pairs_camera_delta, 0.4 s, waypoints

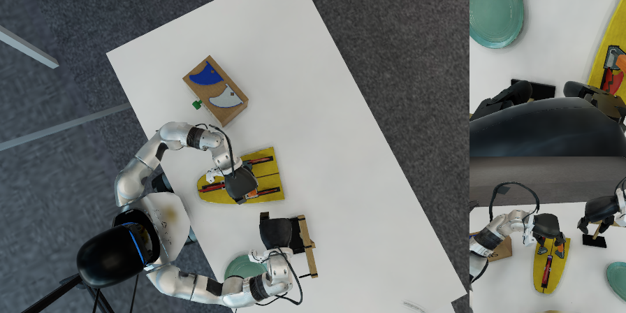R 106 230 848, -5 29 96, -29 -92 26, 36, tips -24 60 122, -25 110 123, -53 48 55. L 9 87 889, -9 9 99, 26 96 -6, 40, tips 27 56 122, 30 112 119, 58 47 55. Camera 1049, 0 -4 -100

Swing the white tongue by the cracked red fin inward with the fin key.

R: position x=+0 y=+0 z=+0 rotation rx=-0.1 ry=+0.0 rz=+0.0 grip=-3 thumb thumb_x=+0 thumb_y=-1 thumb_z=+0 index index_x=+0 index_y=+1 index_z=+0 | L: position x=+56 y=+26 z=+35 rotation rx=-9.4 ry=+0.4 rz=-3.0 grip=+6 thumb thumb_x=+0 thumb_y=+1 thumb_z=+0
